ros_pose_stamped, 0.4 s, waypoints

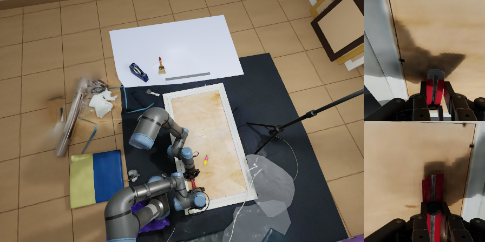R 267 -331 48, -1 9 -100, -100 -5 0, 19. L 264 -255 42, 3 -62 -79, 100 5 0, 24. Camera 197 -177 1435, 6 28 -96, 98 -20 0
right_pose: {position: {x: 0.2671, y: -0.3315, z: 0.0476}, orientation: {x: -0.723, y: 0.689, z: 0.034, w: 0.032}}
right_gripper: {position: 0.0192}
left_pose: {position: {x: 0.2637, y: -0.2551, z: 0.0421}, orientation: {x: 0.653, y: 0.683, z: -0.225, w: 0.237}}
left_gripper: {position: 0.0239}

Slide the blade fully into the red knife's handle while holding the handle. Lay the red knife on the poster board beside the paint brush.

right_pose: {position: {x: 0.2677, y: -0.3332, z: 0.0513}, orientation: {x: -0.723, y: 0.690, z: 0.034, w: 0.026}}
right_gripper: {position: 0.0499}
left_pose: {position: {x: 0.2637, y: -0.2550, z: 0.0419}, orientation: {x: 0.653, y: 0.683, z: -0.225, w: 0.237}}
left_gripper: {position: 0.0000}
